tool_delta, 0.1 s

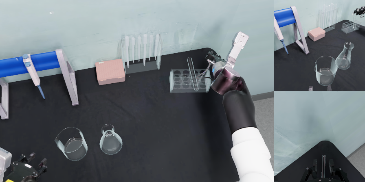R 314 984 702, 11 58 81, 88 31 -35, 29. L -309 916 260, 36 54 76, 90 0 -43, 35. Camera 1103, 0 88 48, 100 0 0

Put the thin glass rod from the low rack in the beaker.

R501500502500500500501 L496491496499499500501
